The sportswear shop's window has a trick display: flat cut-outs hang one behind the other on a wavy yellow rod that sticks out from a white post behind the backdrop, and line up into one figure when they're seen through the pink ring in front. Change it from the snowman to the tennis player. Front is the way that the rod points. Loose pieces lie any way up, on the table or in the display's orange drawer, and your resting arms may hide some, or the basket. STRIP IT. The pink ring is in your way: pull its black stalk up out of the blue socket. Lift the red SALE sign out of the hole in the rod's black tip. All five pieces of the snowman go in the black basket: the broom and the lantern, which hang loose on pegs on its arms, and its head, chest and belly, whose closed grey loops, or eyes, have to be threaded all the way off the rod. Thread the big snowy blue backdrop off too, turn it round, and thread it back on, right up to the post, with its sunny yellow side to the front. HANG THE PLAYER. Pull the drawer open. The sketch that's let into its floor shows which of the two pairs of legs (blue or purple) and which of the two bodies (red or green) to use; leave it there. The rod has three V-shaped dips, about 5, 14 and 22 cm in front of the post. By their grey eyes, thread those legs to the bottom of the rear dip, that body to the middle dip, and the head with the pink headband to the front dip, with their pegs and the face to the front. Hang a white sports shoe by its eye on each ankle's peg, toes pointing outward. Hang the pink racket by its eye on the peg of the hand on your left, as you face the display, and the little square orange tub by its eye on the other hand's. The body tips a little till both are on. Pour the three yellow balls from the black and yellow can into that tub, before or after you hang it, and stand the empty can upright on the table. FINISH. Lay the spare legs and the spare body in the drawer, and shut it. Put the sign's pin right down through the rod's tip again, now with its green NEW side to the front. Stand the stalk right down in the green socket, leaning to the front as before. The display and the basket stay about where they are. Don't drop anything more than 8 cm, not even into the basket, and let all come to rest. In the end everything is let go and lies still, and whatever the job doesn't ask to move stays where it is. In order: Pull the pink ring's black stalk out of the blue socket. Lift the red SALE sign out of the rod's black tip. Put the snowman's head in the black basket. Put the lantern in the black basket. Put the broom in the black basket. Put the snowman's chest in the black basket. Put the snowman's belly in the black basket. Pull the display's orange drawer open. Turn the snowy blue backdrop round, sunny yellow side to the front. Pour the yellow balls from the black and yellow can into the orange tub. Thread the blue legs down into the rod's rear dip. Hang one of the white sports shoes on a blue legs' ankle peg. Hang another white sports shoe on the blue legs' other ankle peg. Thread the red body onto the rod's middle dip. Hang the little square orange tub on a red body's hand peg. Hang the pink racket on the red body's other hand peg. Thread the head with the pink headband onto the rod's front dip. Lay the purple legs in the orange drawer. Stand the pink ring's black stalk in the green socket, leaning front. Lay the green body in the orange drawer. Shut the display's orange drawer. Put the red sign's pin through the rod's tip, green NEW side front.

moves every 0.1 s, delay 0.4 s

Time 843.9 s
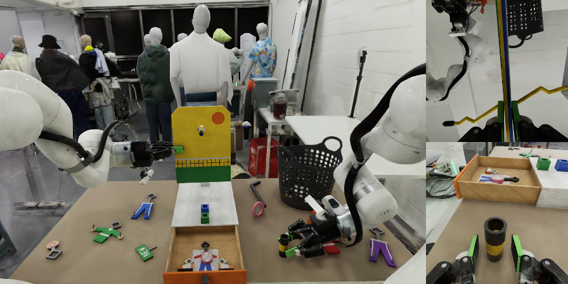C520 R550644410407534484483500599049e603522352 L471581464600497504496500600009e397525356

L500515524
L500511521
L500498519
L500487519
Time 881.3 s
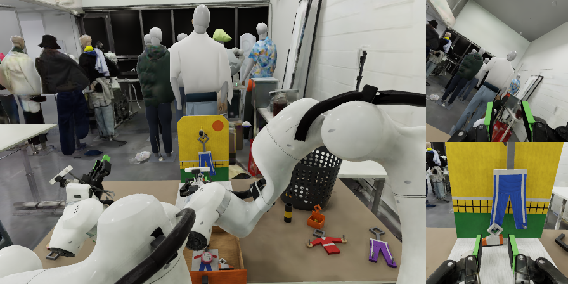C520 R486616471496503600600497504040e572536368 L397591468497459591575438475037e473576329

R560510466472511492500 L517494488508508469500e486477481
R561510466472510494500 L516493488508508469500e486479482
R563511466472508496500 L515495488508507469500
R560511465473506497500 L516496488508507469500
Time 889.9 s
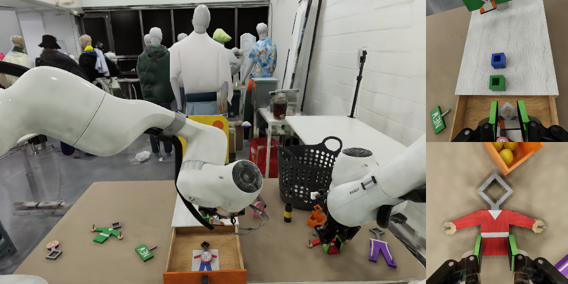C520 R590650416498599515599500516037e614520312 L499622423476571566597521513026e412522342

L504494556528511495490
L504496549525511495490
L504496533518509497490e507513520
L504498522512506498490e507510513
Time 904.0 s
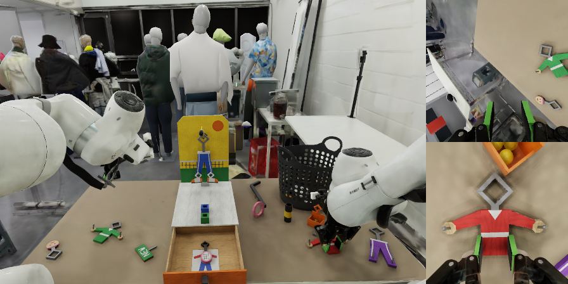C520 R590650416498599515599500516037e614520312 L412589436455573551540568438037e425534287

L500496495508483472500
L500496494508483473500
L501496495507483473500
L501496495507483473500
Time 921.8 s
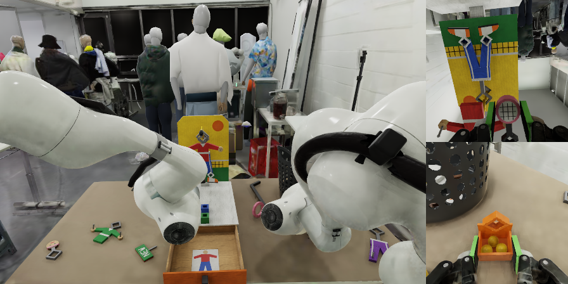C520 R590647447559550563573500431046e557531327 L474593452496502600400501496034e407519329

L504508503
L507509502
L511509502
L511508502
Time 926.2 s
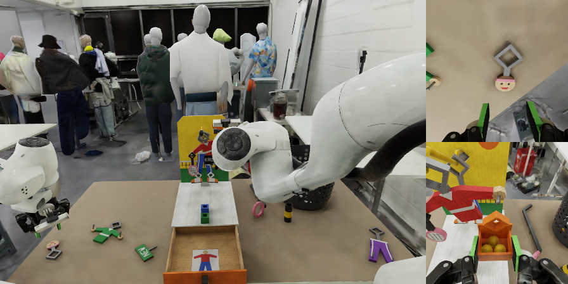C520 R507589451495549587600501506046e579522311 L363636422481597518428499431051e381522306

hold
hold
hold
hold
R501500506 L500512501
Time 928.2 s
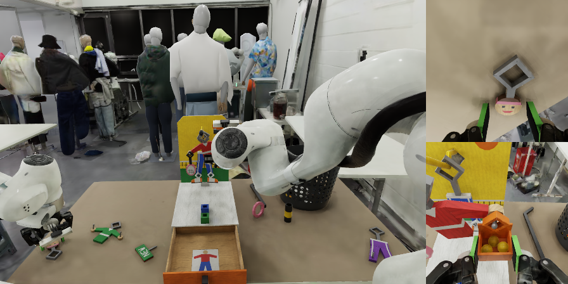C520 R507592459495550587600501505046e579521321 L363649423482597518428500431051e382520319

hold
hold
hold
hold
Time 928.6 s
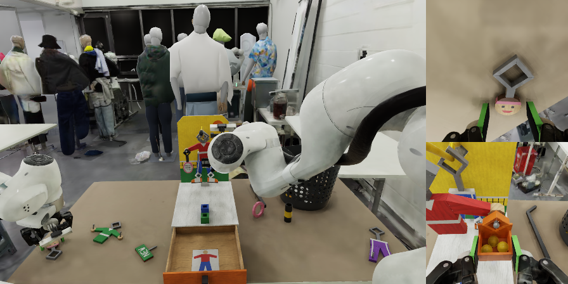C520 R505595459495550587600501505046e579521324 L363649423482597518428500431051e383520319

R500500500500501500516 L500501500500500500460
R500500500500501500516 L500501500500500500460
R500500500500501500516 L500501500500500499460
R499500500500500500510 L500500500500500499462
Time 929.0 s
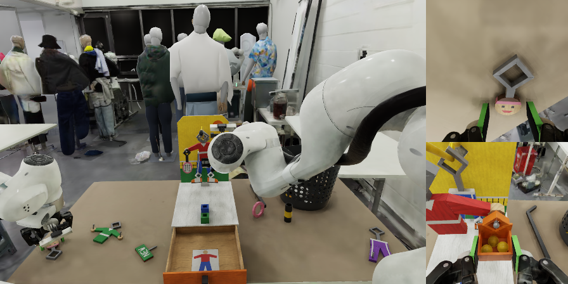C520 R505595459495549587600501505046e579521324 L363649423482597518428500431051e383520319

R500494490 L501500500500500500465
R500488480 L501500500500500500465
R512488472499502499500 L501500500500500500465
R522496471498503499500
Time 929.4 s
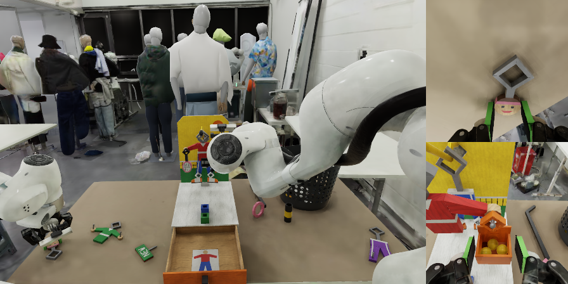C520 R505595459496549587600501504060e579521324 L363649423482597518428499431036e383520319

R545511478493506499500
R557519483491508498500
R565525488489509498500
R562524490489509499500
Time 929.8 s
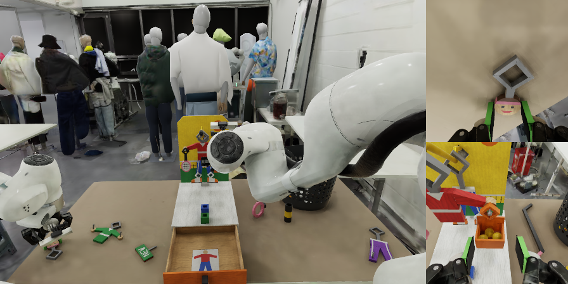C520 R508591451498550587600500503062e579522313 L363649423482597518428500431036e383520319

R563525492488509500500
R562525493488508500500
R562525492489507500500
R563525491489507501500
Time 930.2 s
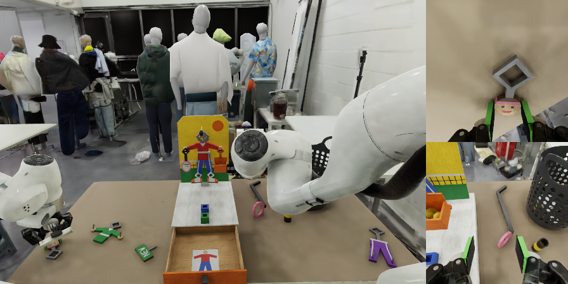C520 R528598446508558581600498492062e584522305 L363649423482597518428500431036e383520320

R562524489488506502500
R561523489488505503500
R561523487489505504500
R561522485490505504500
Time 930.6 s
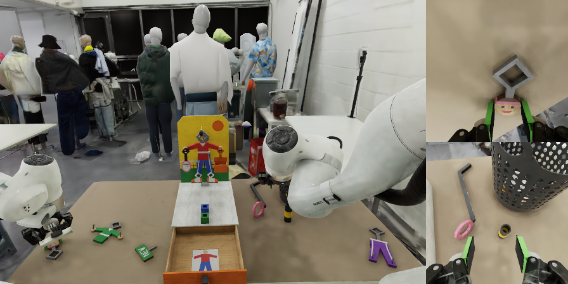C520 R558610444519572567598495479062e591522303 L363649423482597518428500431036e383520320

R560521483490505504500
R561521483491505505500
R561521482491505505500
R561522481492504506500
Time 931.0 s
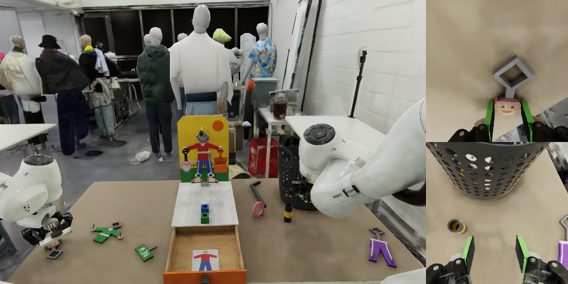C520 R585620440521582553595494471062e597521303 L363649423482597518428500431036e383520320

R557521481493504506500
R556519481494504506500
R541514486496502505500
R528510490497501504500
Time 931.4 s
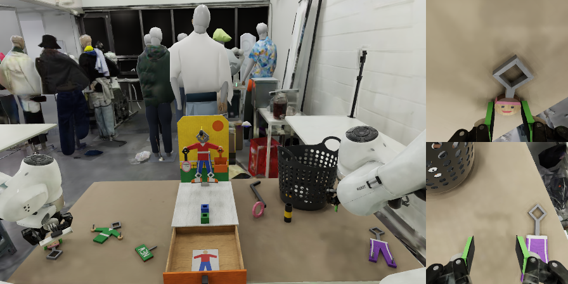C520 R611628433520589540593496463062e602521303 L363649423482597518428500431036e383520319

R510505497 Le495501499
R502503499 Le495501499
R498501500
R498501499
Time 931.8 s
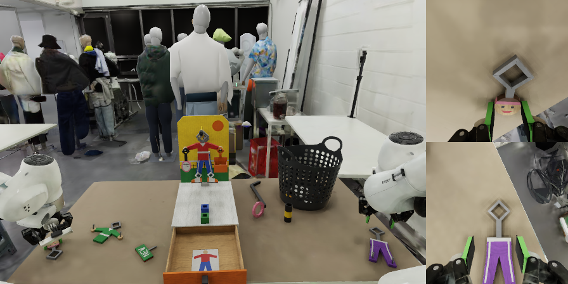C520 R632635427515593533591500458062e606521304 L363649423482597518428500431036e382520319

hold
hold
hold
hold
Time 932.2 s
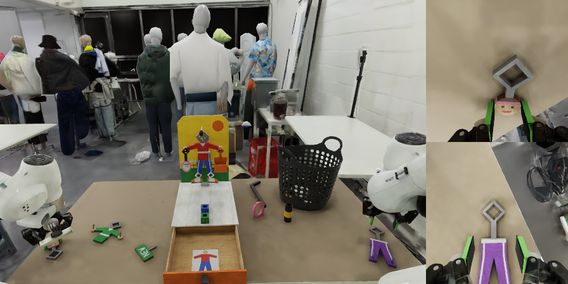C520 R633636426514594532591500458062e606520305 L363649423482597518428500431036e381520319

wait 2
R501505501500500500468 L499488500
R501510502500500499468 L500475500
R502514503500500499471 L510465499502495498490
R502513503500500499480 L520466497504490495490
R502512503500500500489 L538470497508483491490
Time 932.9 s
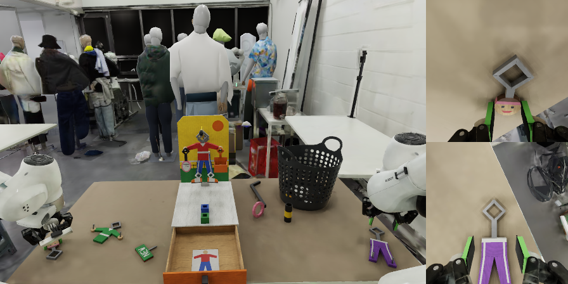C520 R633636426514594531591500458060e606520306 L363649423482597518428500431036e381520318

R502512503 L548470497511476488490
R503515503 L556469495513474487490
R503515503 L555468495514474487490
R503514503 L555467494514474485490
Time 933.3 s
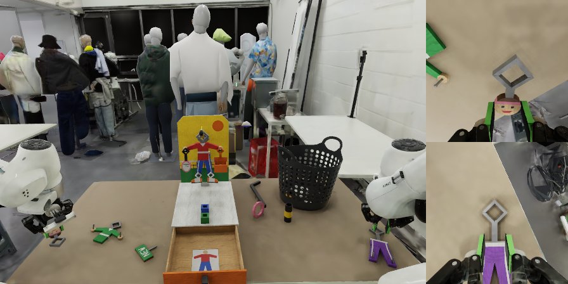C520 R633641427514594531591500458031e606519311 L368636424485596522437507423036e379523306

R502513503 L554466494514474484490
R502507502 L554467493514475484490
R501502501 L555467493514476484490
L555467491514476482490
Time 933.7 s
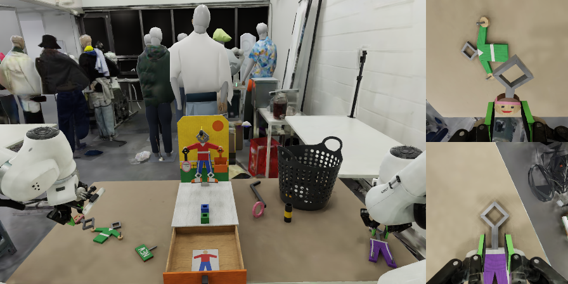C520 R634646428514594531591500458030e607518317 L390623424492593537473534410036e379527292

L554466491514476481490
L552467490514478481490
L551468489515478480490e512516477
L548468489515479478490e514518477
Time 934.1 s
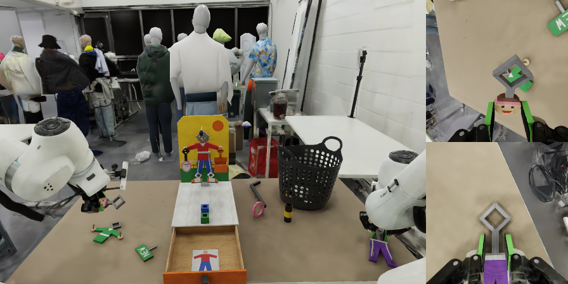C520 R634649428514594531591500458030e607518321 L413608423497584554518554418036e381534280

L548469488515481477490
L547470488515482476490
L544471489515482477490
L545473489515484476490
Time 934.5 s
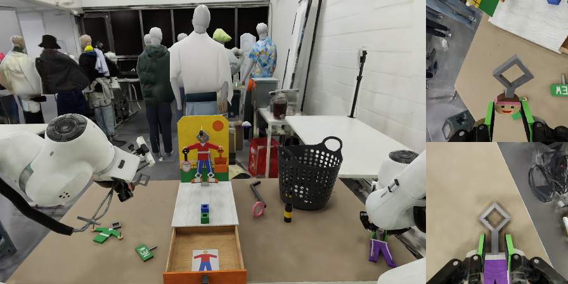C520 R634649428514594531591500458030e607518321 L433595420500573569554558439036e385539272

L545475490514485474490
L548478494514486473490
L550480497514487473490
L552486504512489476490
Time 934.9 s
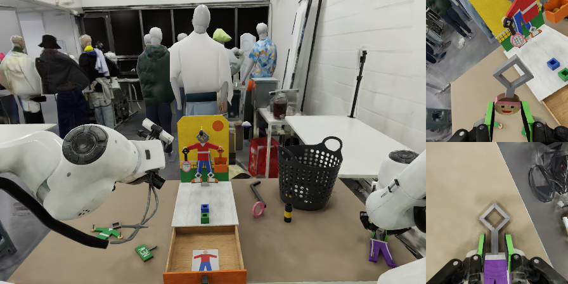C520 R634649428514594531591500458030e607518321 L454582415503555584585542469036e393547263

L549491510509490478490
L537496511505493485490
L525498509503495492490
Re505500499 L508501503501498496490
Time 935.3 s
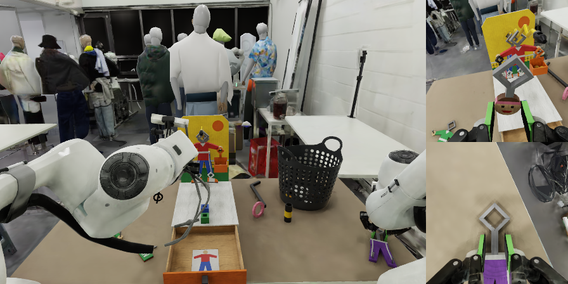C520 R634649428514594531591500458030e607518321 L477571412504533594600504494036e412559257

Re505500499
L497502500
L497501501
L498501501
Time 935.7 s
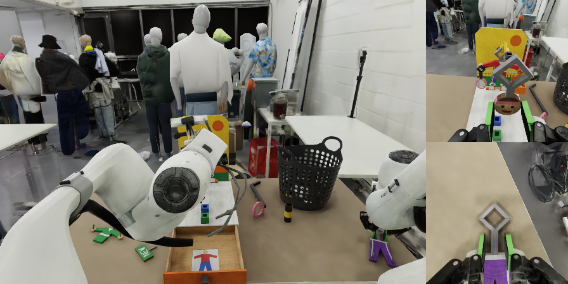C520 R634649428514594531591500458030e607518321 L491569416502525597599484502036e428566259

L498501501
hold
hold
hold
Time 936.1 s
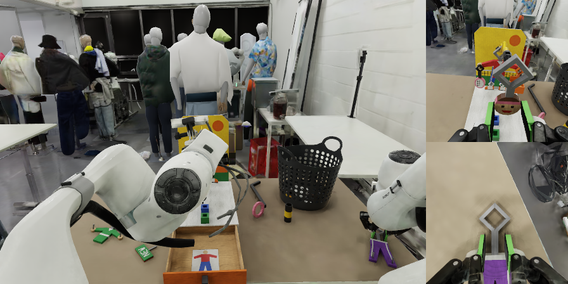C520 R634649428515594531591500458030e608518321 L492569416502525597599483502036e429566259

hold
hold
R500500500500500500470 L500500504
R500500501500500500470 L499500508
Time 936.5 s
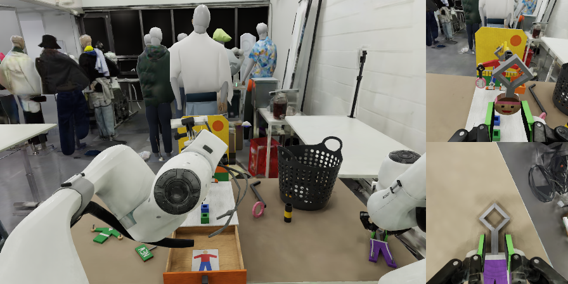C520 R634649428514594531591500458030e608518321 L491569416502525597599484503036e429566259

R500500501500500500472 L500499511
R500500500500500500482 L501500512
R500501500500500500490 L502500520
R500501500500500500491 L501500527
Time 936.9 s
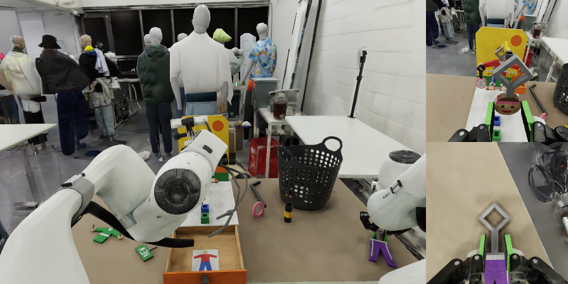C520 R634649428514594531591500458023e608518321 L491569417501525597599484503036e429566259

R500501500500500500491 L501500535
L502499536
L503504526
L503508518
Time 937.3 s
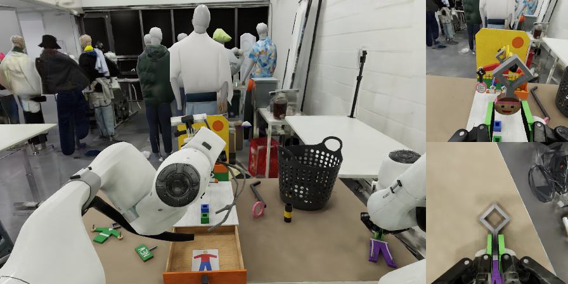C520 R634649428515594531591500458009e608518321 L490569423501525597599484503036e434563263

L502510511
L501509511
L501507507
L503507503
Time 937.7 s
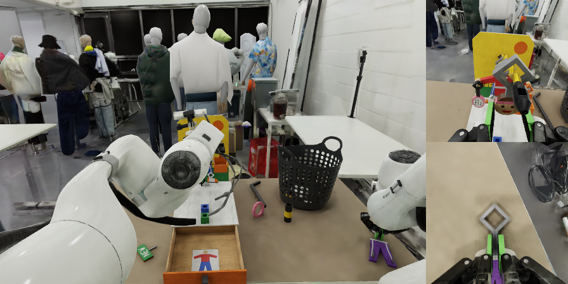C520 R634649428515594531591500458009e608518321 L490569435501525597599484503036e442558272

L503504499
hold
hold
hold
